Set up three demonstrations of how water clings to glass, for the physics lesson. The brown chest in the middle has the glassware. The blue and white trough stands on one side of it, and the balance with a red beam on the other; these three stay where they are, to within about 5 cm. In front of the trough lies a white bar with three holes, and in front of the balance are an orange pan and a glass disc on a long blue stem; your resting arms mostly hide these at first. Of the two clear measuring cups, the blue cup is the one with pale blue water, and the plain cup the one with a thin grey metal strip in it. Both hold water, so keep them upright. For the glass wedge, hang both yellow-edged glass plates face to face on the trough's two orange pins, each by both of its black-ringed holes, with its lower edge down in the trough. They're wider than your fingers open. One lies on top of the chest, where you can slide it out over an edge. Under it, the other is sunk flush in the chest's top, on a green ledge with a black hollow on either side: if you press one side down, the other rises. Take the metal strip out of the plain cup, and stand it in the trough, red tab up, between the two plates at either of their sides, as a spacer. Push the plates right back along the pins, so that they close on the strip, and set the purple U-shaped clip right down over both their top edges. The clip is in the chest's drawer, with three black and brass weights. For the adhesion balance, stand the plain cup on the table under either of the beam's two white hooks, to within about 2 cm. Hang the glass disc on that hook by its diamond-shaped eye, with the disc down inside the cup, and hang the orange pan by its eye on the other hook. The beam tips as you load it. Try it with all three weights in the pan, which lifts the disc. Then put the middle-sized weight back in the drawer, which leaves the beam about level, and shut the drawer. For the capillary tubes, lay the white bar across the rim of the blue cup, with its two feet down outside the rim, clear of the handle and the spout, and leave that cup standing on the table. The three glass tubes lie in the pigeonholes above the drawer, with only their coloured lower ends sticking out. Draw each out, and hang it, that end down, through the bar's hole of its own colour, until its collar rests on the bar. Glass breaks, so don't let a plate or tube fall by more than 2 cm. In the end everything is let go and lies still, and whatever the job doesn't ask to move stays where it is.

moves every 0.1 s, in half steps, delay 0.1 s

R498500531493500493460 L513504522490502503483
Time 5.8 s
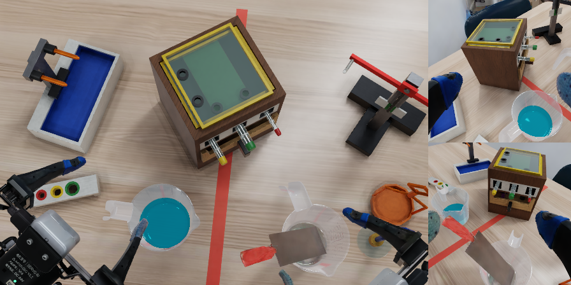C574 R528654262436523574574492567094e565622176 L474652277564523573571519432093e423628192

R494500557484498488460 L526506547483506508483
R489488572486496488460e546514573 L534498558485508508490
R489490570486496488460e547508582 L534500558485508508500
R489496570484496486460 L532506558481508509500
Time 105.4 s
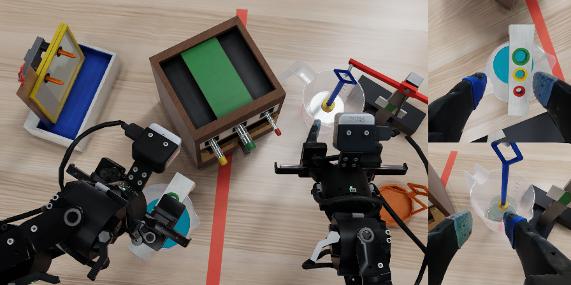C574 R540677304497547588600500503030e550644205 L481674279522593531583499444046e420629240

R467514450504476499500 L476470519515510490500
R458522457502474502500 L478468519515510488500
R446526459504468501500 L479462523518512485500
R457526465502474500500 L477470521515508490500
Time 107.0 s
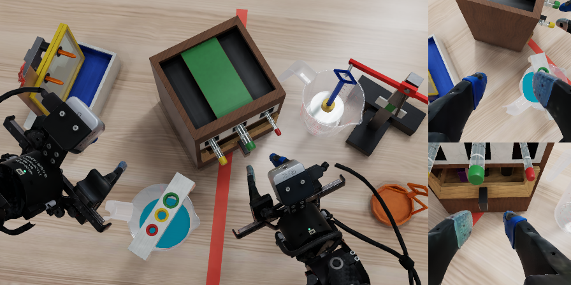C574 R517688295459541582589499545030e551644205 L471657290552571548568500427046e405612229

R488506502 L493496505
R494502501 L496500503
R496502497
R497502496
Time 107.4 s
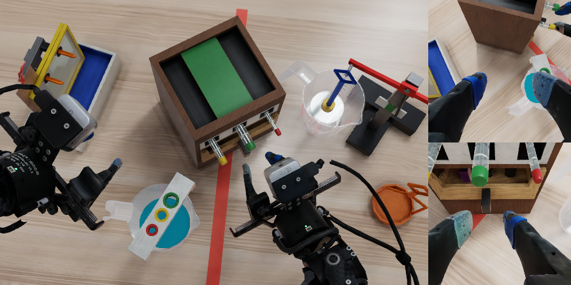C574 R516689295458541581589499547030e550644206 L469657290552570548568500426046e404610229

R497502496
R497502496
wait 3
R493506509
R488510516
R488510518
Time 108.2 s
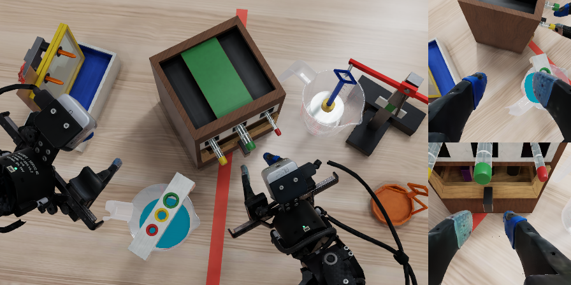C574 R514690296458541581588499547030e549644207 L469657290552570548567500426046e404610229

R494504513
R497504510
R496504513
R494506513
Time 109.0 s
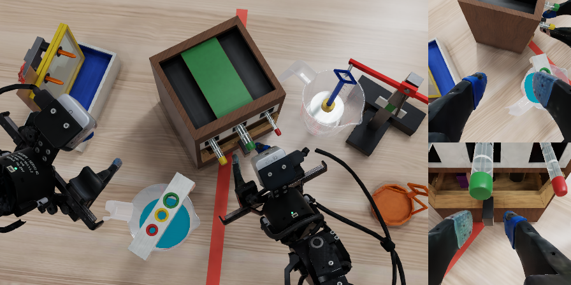C574 R512692300458541581588499547030e546645212 L469656290552570548567500426046e404610229

hold
hold
hold
R500500502502502500470
R500500502502502500470
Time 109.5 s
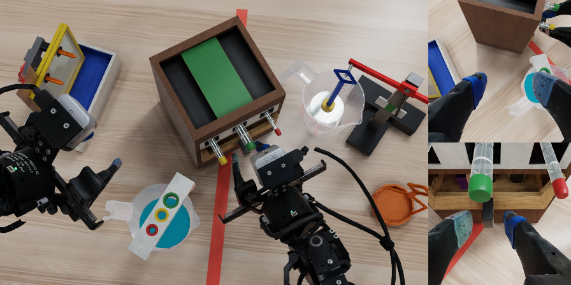C574 R512692300458541581588499547013e546645212 L469656290552570548567500426046e404610229

R500500500500500500484
R500500500500500500491
R500500500500500500491
R500500500500500500491
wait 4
R507500489
R513500476
R521500459
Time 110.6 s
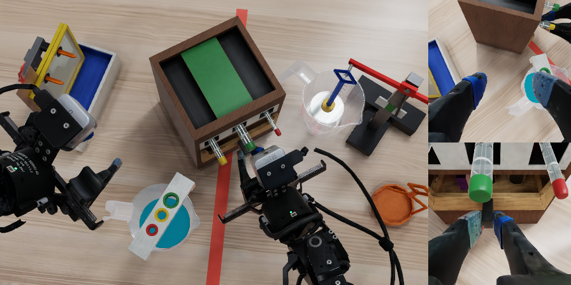C574 R513692299458541581589499546010e547645210 L469657290552570548567500426046e404610229

R527500448
R525500448
R522500455
R517502463
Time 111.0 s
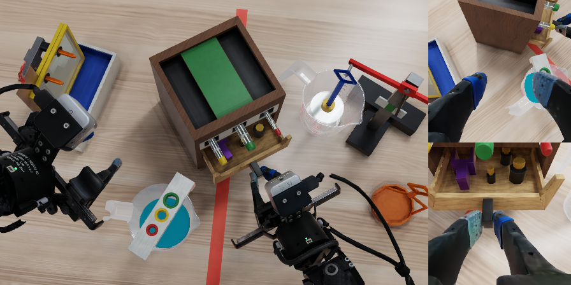C574 R518692289458540581588499547010e551643203 L469657290552570548567500426046e404610229

R511502476
R510500481
R510502481
R510502481
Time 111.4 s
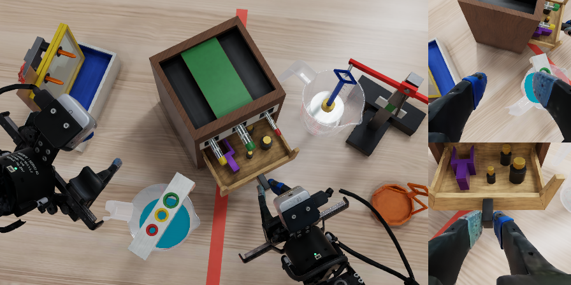C574 R519692286458540581589499547010e553642200 L469657290552570548567500426046e404610229

R508502483
R508502481
R508502481
R510500483
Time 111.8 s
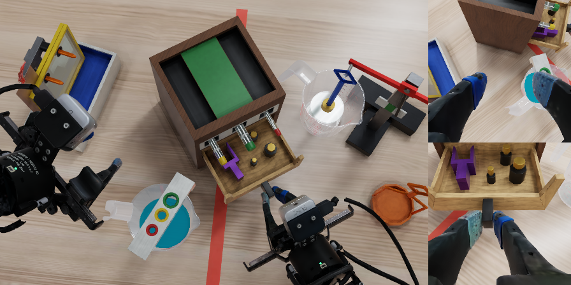C574 R521692283458540581589499547010e554642198 L469657290552570548567500426046e404610229

R506502487
R503500494
R501500496
R501500496
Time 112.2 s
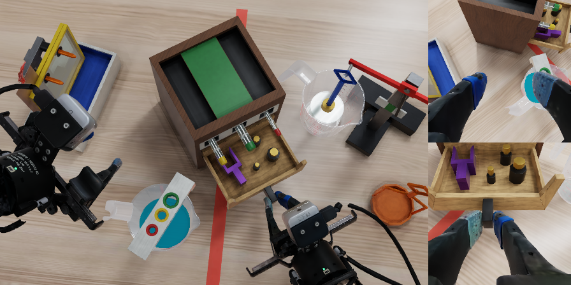C574 R521692282458540581589499546010e554641197 L469657290552570548567500426046e404610229

R501500496
hold
hold
R500500500500500500517
R500500500500500500517
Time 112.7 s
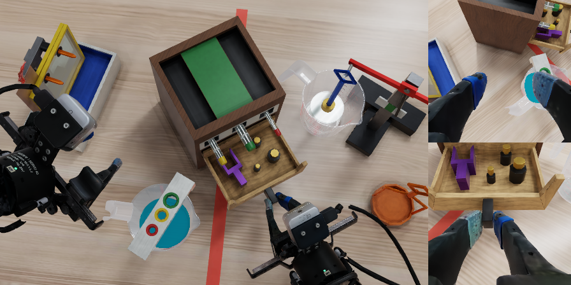C574 R521692282458540581589499546012e554641196 L469657290552570548567500426046e404610229

R500500500500500500513
hold
hold
hold
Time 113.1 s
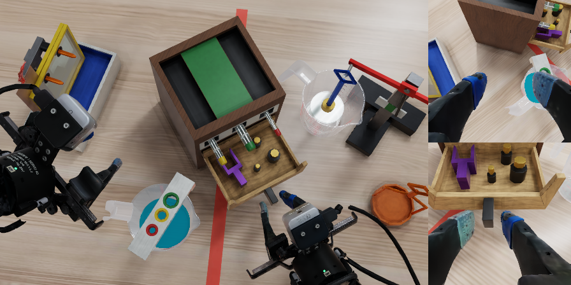C574 R521692282458540581589499547025e555640196 L469656290552570548567500426046e404610229

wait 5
R502470498498500500500
R503442496496498499500
R498440518489494491500
R487456540478490487500
R485468542487492492500
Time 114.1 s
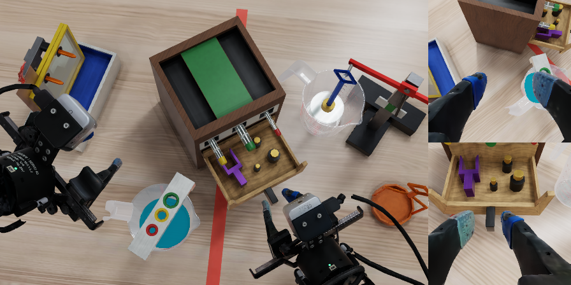C574 R521685283458553573586499550025e558639196 L469656290552570548567500426046e404610229

R488478534
R492498515498500498500
R489504512
R492502515496500499500
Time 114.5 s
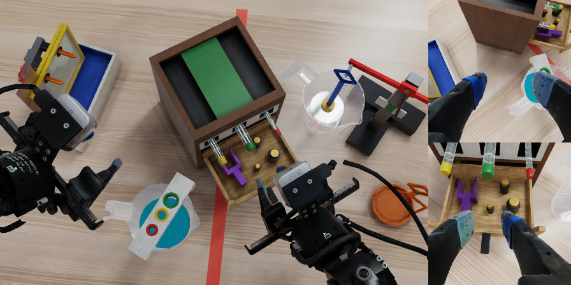C574 R519681288457554573586498552025e557640201 L469656290552570548567500426046e404610229

R494504515
R496502513
R495504505
R496504501
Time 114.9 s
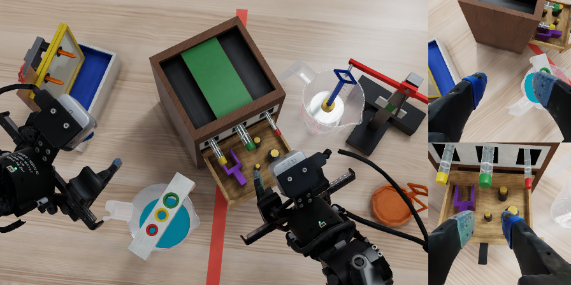C574 R518682291458555572586498552025e556641203 L469656290552570548567500426046e404610229

hold
hold
hold
hold
hold
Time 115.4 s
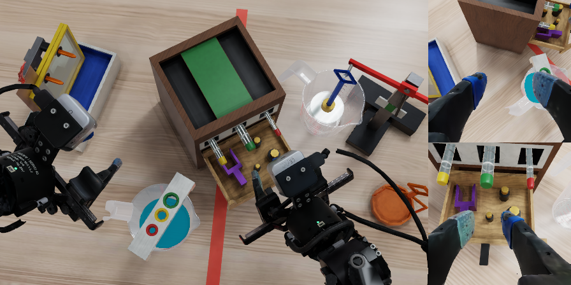C574 R518682291458555572585498552025e556641203 L469656290552570548567500426046e404610229

hold
R499510504498498500490
R495516507500498500490
R497514506500500500494
R495512505
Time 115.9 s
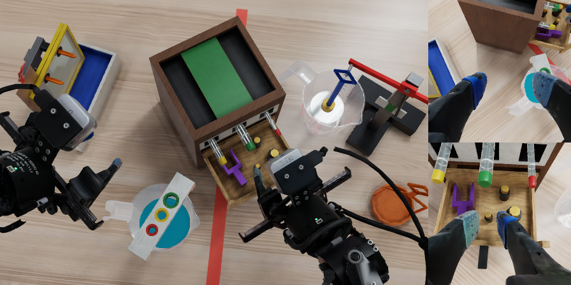C574 R517685291457556571585499552016e555642205 L469656290552570548567500426046e404610229

R497510506
R495510507
R499508504
R499508504
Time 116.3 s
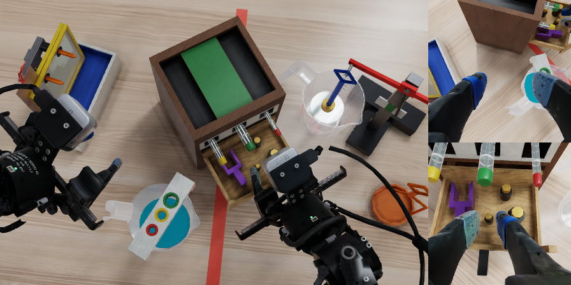C574 R517687292458556571586499552016e554642206 L469656290552570548567500426046e404610229

R499512504
R496508503
hold
hold
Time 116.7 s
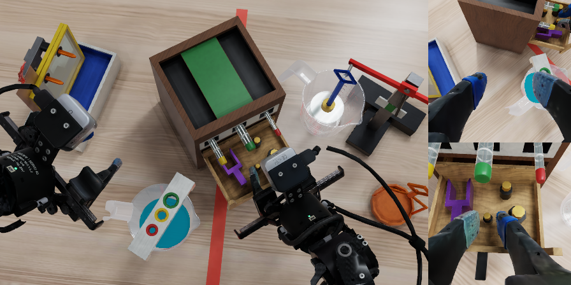C574 R517688293458556571586499552016e554643207 L469656290552570548567500426046e404610229

hold
hold
R500500500500500500484
R500500500500500500484
R500500500500500500495
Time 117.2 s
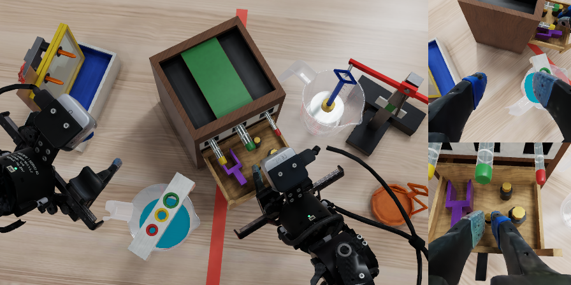C574 R516688293458556571585499552005e554643206 L469656290552570548567500426046e404610229

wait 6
R503486496
R505474491
R512462482
R523460473
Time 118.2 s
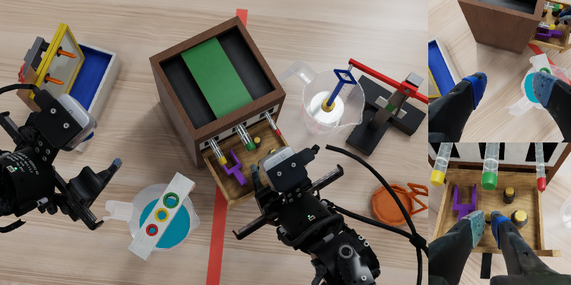C574 R516684291457556571585499553005e555642204 L469656290552570548567500426046e404610229

R538468465502510500496
R550472463502520500496
R560492464500532500496
R561498474502538500496
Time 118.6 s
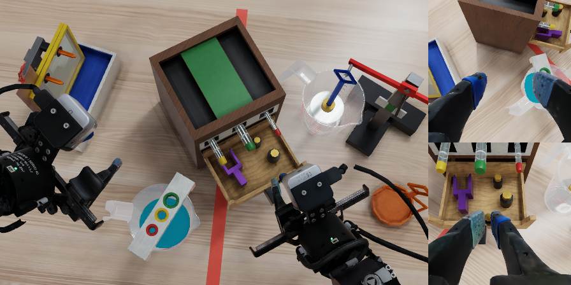C574 R525679285466555576591499541005e558639195 L469656290552570548567500426046e404610229

R561512476502538500496
R562516480504538499496
R560524480502540500496
R562528480500540500496
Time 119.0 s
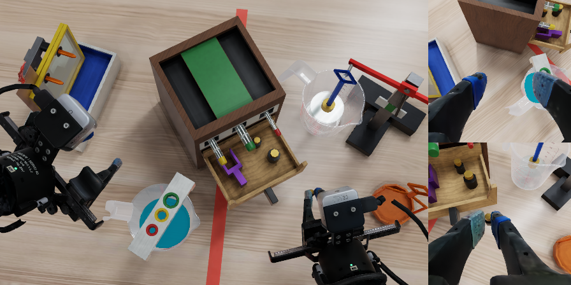C574 R537682281488553584599498516005e555638188 L469656290552570548567500426046e404610229

R564532479500540500496
R564534481500540500496
R564536479500540500496
R566534479500542500496
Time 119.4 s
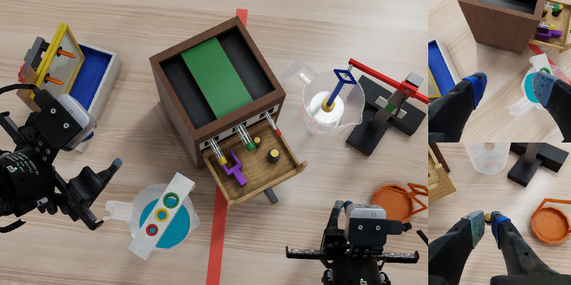C574 R550688278513552584599498486005e549639185 L469656290552570548567500426046e404610229

R568534477500542500496
R568532477502540500496
R571532486502538500496
R566528497500532500496
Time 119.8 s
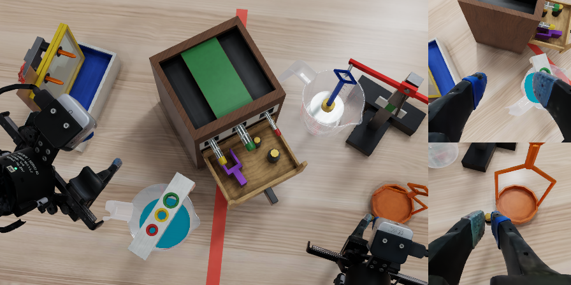C574 R563695275534552579592499461005e544641187 L469656290552570548567500426046e404610229

R547514502500522500496
R530508514500510500496
R523508523
R524506527
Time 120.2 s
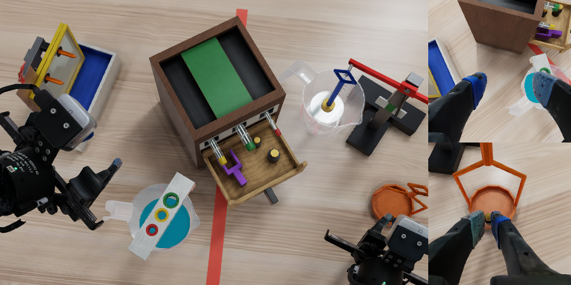C574 R568697277539552576589499455005e543643190 L469656290552570548567500426046e404610229

R516504514
R514502512
R514504512
R514502514
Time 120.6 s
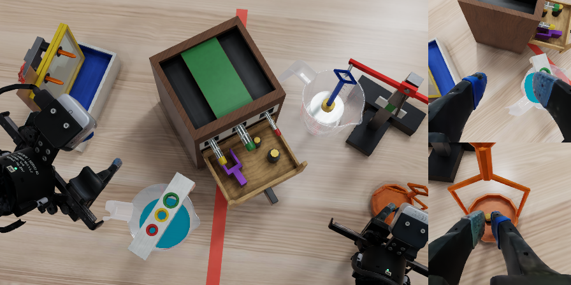C574 R569698280539552576589499455005e544644194 L469656290552570548567500426046e404610229

R514502512
R514502512
R514502512
R513502508
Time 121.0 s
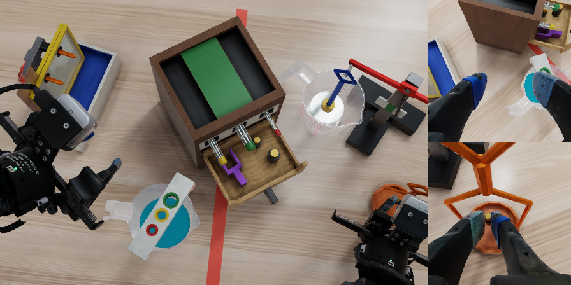C574 R571699283539552576589499455005e544645197 L469656290552570548567500426046e404610229

R510500503
R508498501
R506498499
R506498499
R506498499
R506498499
R506498499
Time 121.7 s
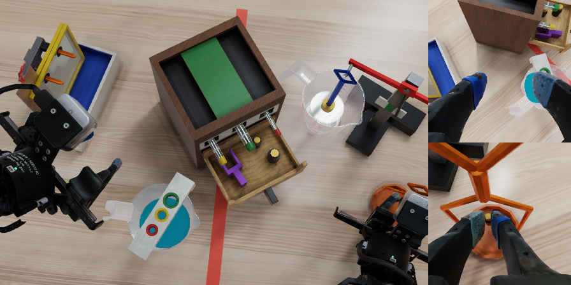C574 R572699283539552576589499454005e544645198 L469656290552570548567500426046e404610229

R504498499
hold
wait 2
R503506504
R505510507
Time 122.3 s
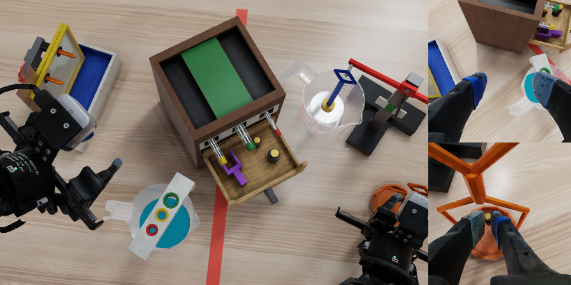C574 R572700284540552576589499454005e545645198 L469656290552570548567500426046e404610229

R503506508
R501506508
R501510508
R499512508
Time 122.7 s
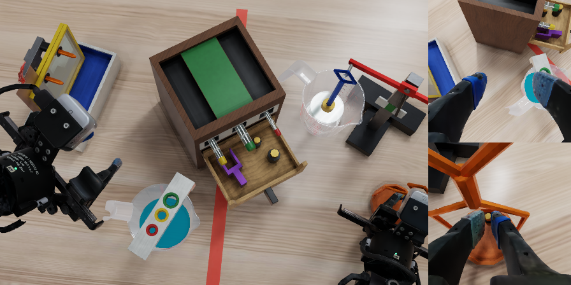C574 R574701285540552576589499454005e545645200 L469656290552570548567500426046e404610229

R499512506
R499506504
R496504503
R494500503
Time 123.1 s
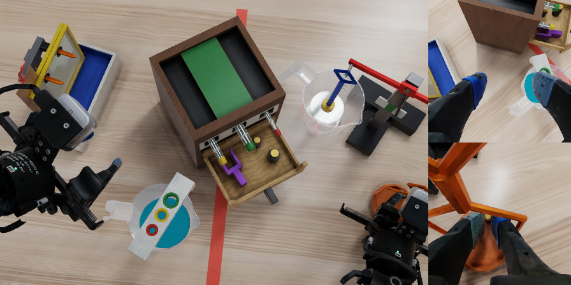C574 R575702285540552575589498454005e545645202 L469656290552570548567500426046e404610229

R494500503
R494500503
R494500503
R496500503
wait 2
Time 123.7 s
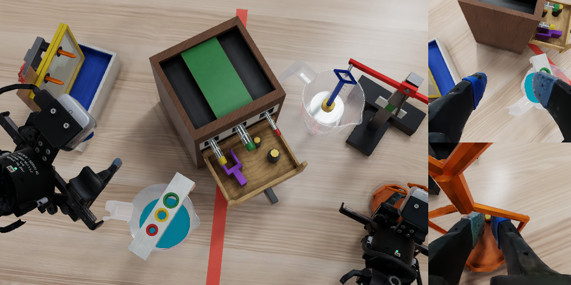C574 R574702285540551576589498454005e545645202 L469656290552570548567500426046e404610229

R498502500500502500514
R498500500500502500507
hold
hold
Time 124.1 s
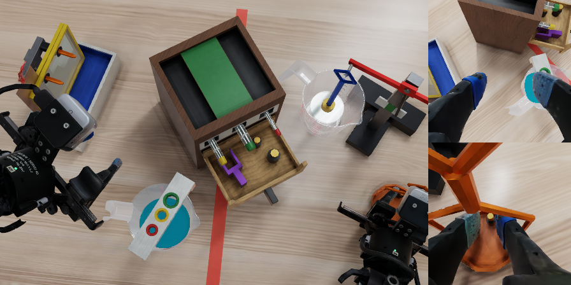C574 R574702286540551576589499454012e544645202 L469656290552570548567500426046e404610229

hold
hold
hold
hold
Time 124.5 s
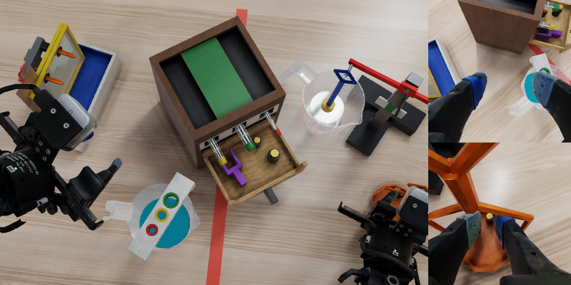C574 R574702286541551576588499453012e544645201 L469656290552570548567500426046e404610229

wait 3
R494490487
R487478476
R474478455
R468482442
R475490451
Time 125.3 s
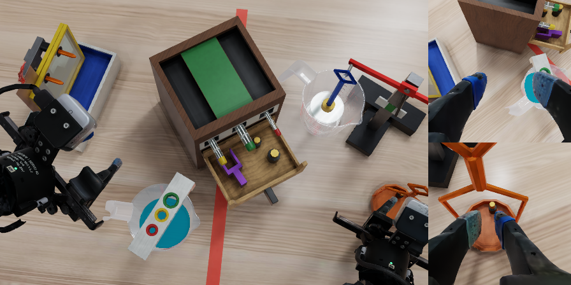C574 R570699278541552575588499453012e544644194 L469656290552570548567500426046e404610229

R460484471496486501500
R443472483494474501500
R435466499490464501500
R439470508488462500500
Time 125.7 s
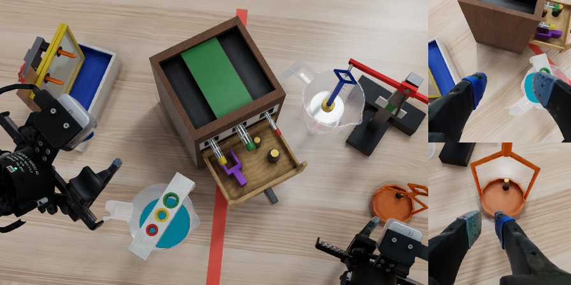C574 R560696273529557577594498466012e545641186 L469656290552570548567500426046e404610229

R440466518490462499500
R440466520490462501500
R442466518490460501500
R442466520490460501500
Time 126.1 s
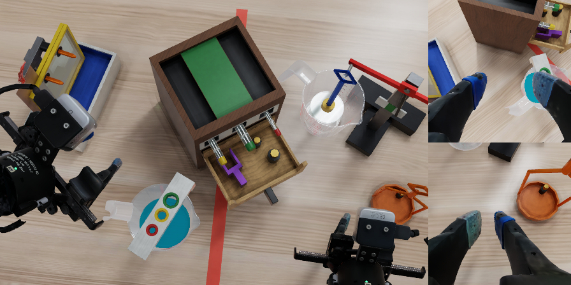C574 R548690275508564576600496492012e551638186 L469656290552570548567500426046e404610229

R444466520490462501500
R444466520490462501500
R444470518490462501500
R446472519490462501500
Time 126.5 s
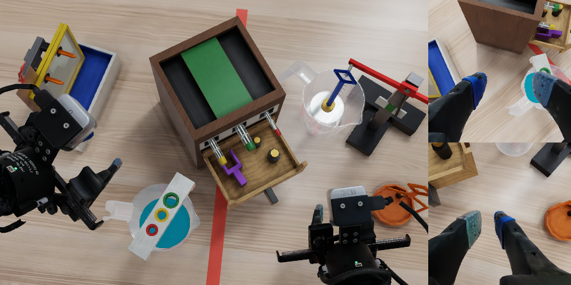C574 R537685278488571569598498519012e557638191 L469656290552570548567500426046e404610229

R446478517488462502500
R448480519490462501500
R446486517490462501500
R448492517490462499500
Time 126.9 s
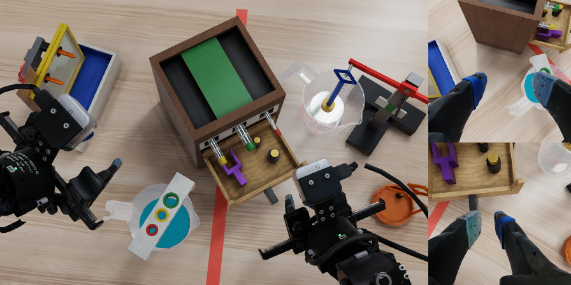C574 R526681281470576558590502544012e559639200 L469656290552570548567500426046e404610229

R452500515488466500500
R457502514490472501500
R465504511492476503500
R481504507496488501500
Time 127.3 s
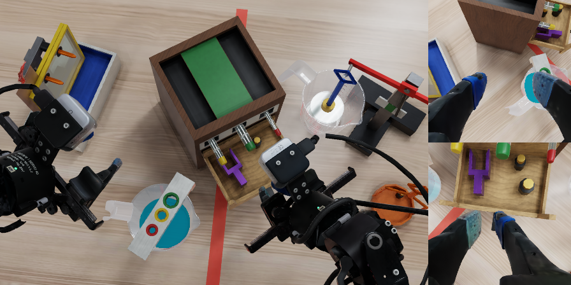C574 R517682283459580544578506562012e559640209 L469656290552570548567500426046e404610229

R487504508498494500500
R485506508
R485506510500496500500
R485506510500496500500
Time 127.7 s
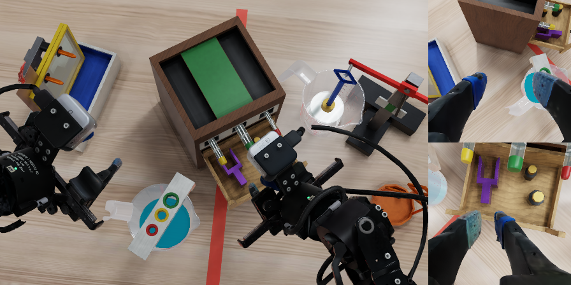C574 R515683285457580542577507564012e558641213 L469656290552570548567500426046e404610229

R487504510498496500500
R487502510
R487504510500496500500
R491504505
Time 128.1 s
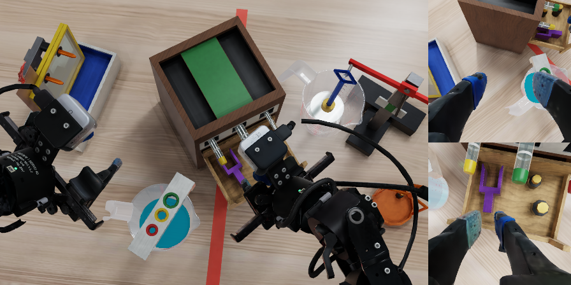C574 R512684286457581540575508565012e556641215 L469656290552570548567500426046e404610229

hold
hold
hold
hold
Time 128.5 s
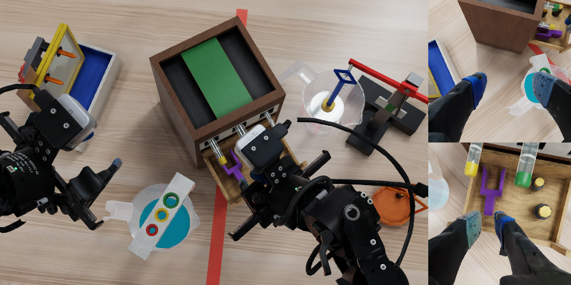C574 R512684286456581540575508566012e555641216 L469656290552570548567500426046e404610229

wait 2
R496510503500498500509
R493518505500498500509
R494516503498498500506
R494514503
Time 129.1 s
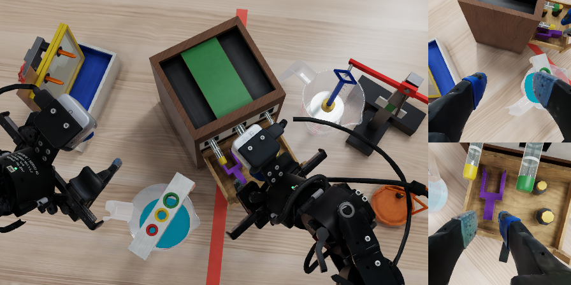C574 R511686287456581539574508567021e554642217 L469656290552570548567500426046e404610229

R497514504
R496516503
R498510500
R498508500
